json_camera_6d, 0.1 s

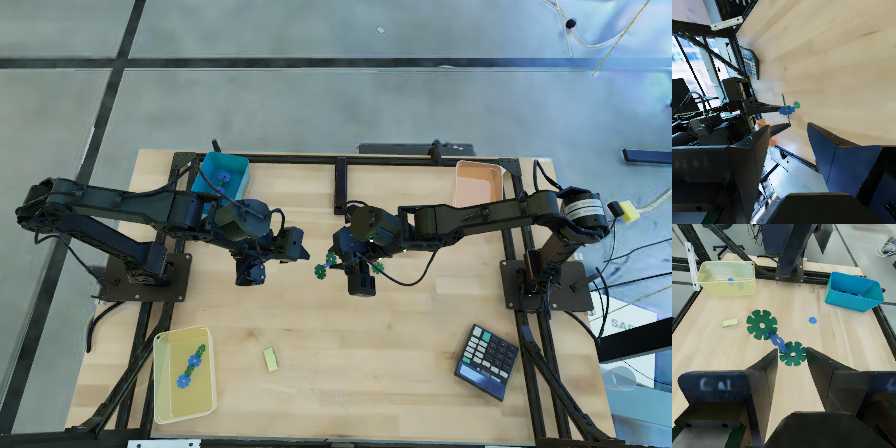R -2 74 894, -71 27 65, -4 -94 35, 32. L -81 63 831, 71 31 64, -69 8 72, 42. Camera 1027, 0 -42 -91
{"right": {"position": [-0.002, 0.074, 0.894], "rotation": [-0.701, -0.222, -0.678, -0.038, -0.938, 0.346], "gripper": 0.032}, "left": {"position": [-0.081, 0.063, 0.831], "rotation": [-0.176, 0.946, -0.271, -0.687, 0.079, 0.722], "gripper": 0.042}}

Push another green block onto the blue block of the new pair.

{"right": {"position": [-0.002, 0.074, 0.894], "rotation": [-0.639, -0.635, -0.434, 0.285, -0.719, 0.634], "gripper": 0.026}, "left": {"position": [-0.081, 0.063, 0.831], "rotation": [0.111, 0.826, -0.553, -0.700, 0.460, 0.546], "gripper": 0.042}}
